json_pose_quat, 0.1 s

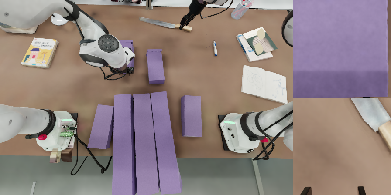R 637 -230 127, 9 22 -97, 71 -70 -9, 58. L 330 160 23, 19 1 -98, 1 -100 0, 62. Camera -29 15 695, 28 -1 -96, 1 -100 1
{"right": {"position": [0.637, -0.230, 0.127], "rotation": [0.084, -0.918, -0.379, -0.082], "gripper": 0.058}, "left": {"position": [0.330, 0.160, 0.023], "rotation": [0.002, -0.996, -0.003, -0.094], "gripper": 0.062}}

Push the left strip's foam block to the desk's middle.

{"right": {"position": [0.551, -0.206, 0.136], "rotation": [0.068, -0.942, -0.319, -0.078]}, "left": {"position": [0.364, 0.160, 0.021], "rotation": [0.000, -0.997, -0.003, -0.083]}}
